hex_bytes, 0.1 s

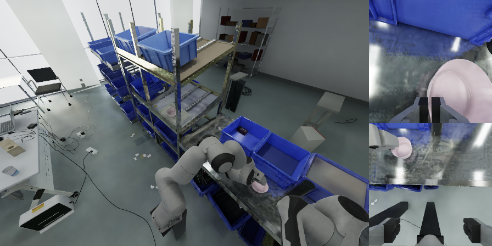R 500 713 115, 1 100 1, 67 0 -74, 78. L 545 1001 452, 45 89 -7, 59 -35 -73, 4. Camera 1045, 0 67 75, 100 0 0

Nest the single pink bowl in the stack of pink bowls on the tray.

8008008008008008000007FE7C377281180D7C6FFF
